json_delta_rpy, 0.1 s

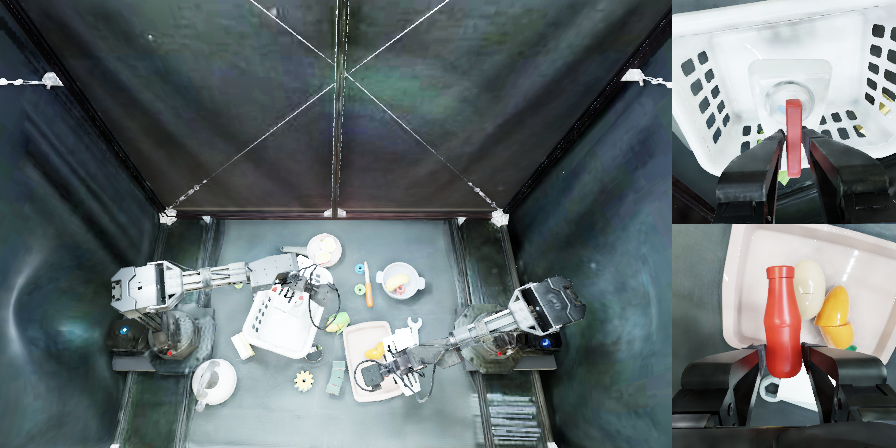R -91 -161 78, 0 12 -99, 94 35 4, 27. L 94 125 177, -3 3 -100, -91 40 4, 10. Camera -227 25 1247, 45 -2 -89, 0 -100 2

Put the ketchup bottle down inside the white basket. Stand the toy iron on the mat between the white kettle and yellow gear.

{"right": {"position": {"x": 10.1, "y": 13.3, "z": 8.7}, "rotation": {"roll": 0.4, "pitch": 0.0, "yaw": -1.8}, "grip": 0.00}, "left": {"position": {"x": -26.9, "y": 7.1, "z": 4.9}, "rotation": {"roll": -0.2, "pitch": 0.0, "yaw": -4.3}, "grip": 0.00}}
